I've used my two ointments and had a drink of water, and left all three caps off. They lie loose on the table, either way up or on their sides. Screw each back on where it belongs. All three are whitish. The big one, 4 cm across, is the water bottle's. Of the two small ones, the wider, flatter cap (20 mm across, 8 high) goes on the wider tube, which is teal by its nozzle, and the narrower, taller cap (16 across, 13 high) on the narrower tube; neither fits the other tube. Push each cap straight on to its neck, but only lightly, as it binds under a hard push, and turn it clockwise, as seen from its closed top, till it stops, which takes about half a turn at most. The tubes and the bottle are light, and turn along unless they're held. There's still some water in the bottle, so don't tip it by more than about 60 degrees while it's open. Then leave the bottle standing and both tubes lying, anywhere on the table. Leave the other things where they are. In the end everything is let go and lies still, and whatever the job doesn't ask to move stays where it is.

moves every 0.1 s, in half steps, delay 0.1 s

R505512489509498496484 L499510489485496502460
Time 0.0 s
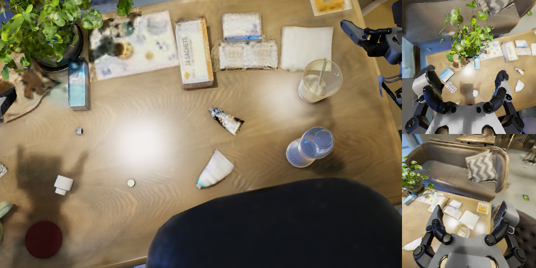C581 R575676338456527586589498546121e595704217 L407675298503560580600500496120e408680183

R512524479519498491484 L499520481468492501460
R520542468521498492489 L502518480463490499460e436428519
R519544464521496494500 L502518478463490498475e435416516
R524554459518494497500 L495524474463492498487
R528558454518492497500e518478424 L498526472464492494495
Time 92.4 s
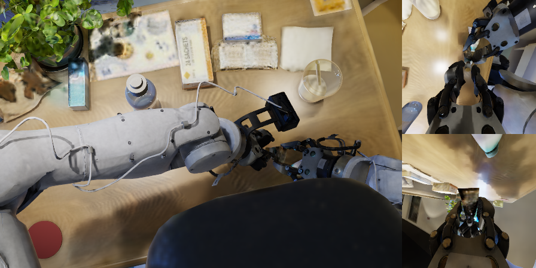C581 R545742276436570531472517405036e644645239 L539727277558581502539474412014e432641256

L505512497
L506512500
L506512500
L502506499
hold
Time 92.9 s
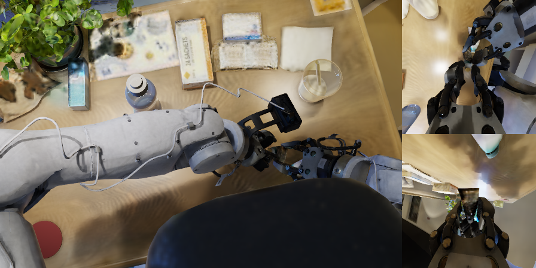C581 R545742277436570532472517406036e644645239 L540730277558581502539474412014e434642256

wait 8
L500502500516524501500
L500502500533546501500
L500502500537554502500
L500502500537554502500
L500502500539554501500e507486504
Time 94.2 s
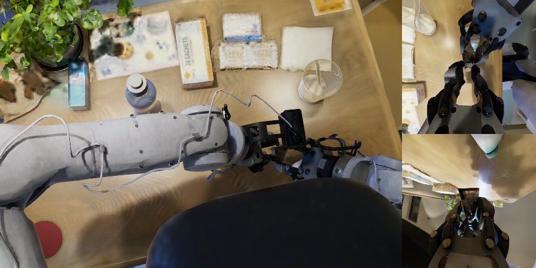C581 R545742276436570531472517405036e644645239 L540730276558581501508496400014e436638258

L500500500539554501500e505490504
L500500500537554501500
L500500500537554502500
L500500500537554502500
L500500500539554501500
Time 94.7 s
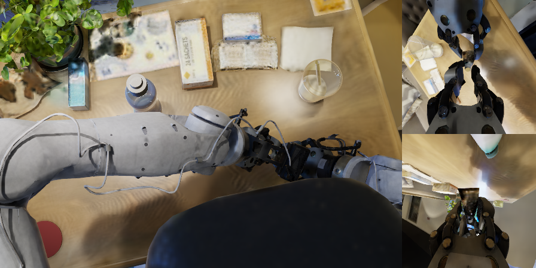C581 R545742276436570531472516405036e644645239 L541730276558581501459530414014e439633259

L499502502539554501500e510486503
L500502500539554503500e510488503
L500500500520530502500
L500500500504508501500
hold
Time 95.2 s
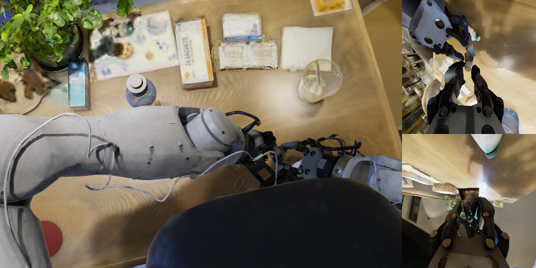C581 R545742276436570531472516405036e644645239 L540730275557582501431549447014e442629260

hold
hold
L500500500513516500500
L500500500523532500500
L500500500527538502500
L500500500527538502500
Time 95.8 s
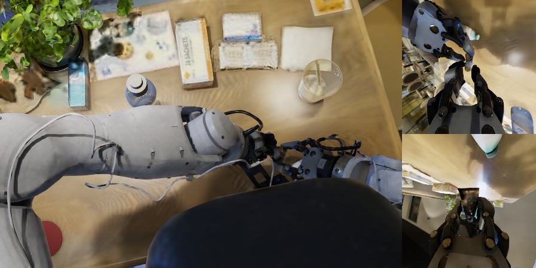C581 R545742276436570531472517405036e644645239 L540730275557582501424554464014e443628260

L500500500527538502500
L500500500527538502500
L500500500516522501500
L500500500504506499500e496504499
Le494508500
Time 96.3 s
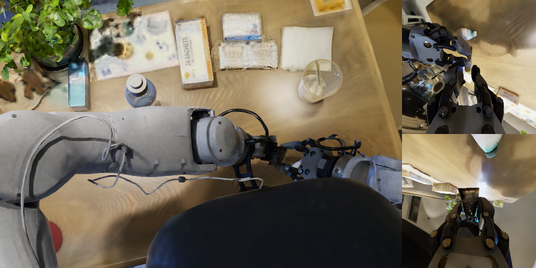C581 R545742276436570531472516405035e644645239 L540730275557582501418557497014e447623260

hold
hold
hold
L500500500515522500508
L499500502531544501500
L499500502537552502500
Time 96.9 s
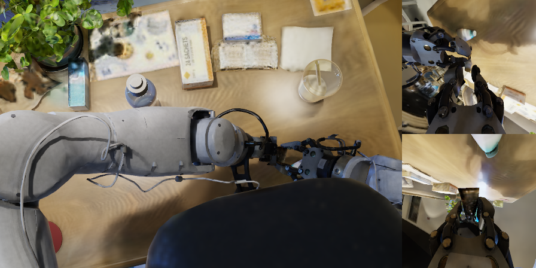C581 R545742276436570531472516405035e644645239 L540730275558582501419557510015e447623260

L499500502537552502500
L499498502537552502500
L499498502537552502500
L499498502537552501500e517484499
L499498502537552501500e513490498
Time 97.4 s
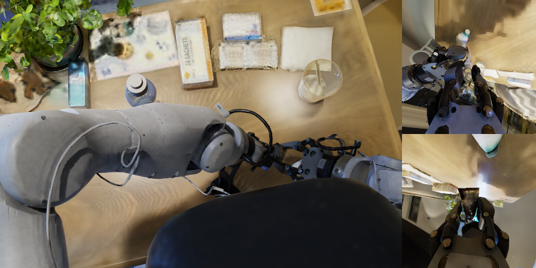C581 R545742276436570531472517405035e644645239 L540731274557582501437543565015e455616260

L499498502537552501500
L500498500537552501500
L500500500537552502500
L500500500537552502500e520488495
L500498500537552501500e524486495
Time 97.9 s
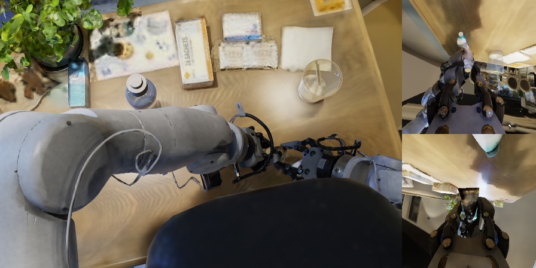C581 R545742276436570531472517405035e644645239 L539731275557582502477513596015e461613259

L500498500535552500500
L500500500520532502500
L500500500506508502500
hold
hold
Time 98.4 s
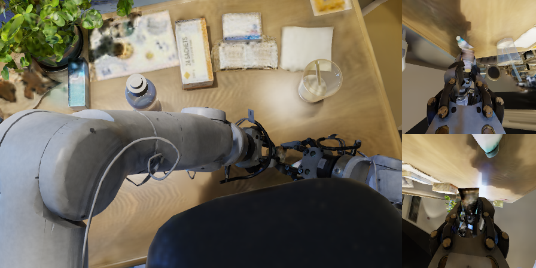C581 R545742276436570531472517405035e644645239 L539731275557582502505494600015e465610258

hold
hold
L487480500500500500525
L475462499500500500525
L479466502494492498517
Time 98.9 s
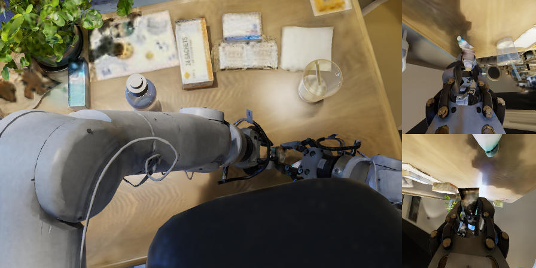C581 R545742276435570531472516405035e644645239 L537729275556583502505494600029e464608258

L491478502488484499500e503474490
R532508499493504490490 L496486501488482499500e509482492
R561516497483508478490 L493490502490484499500
R551510503487508482490 L494494500492488500500
R549508504489508482490 L496492501492488500500
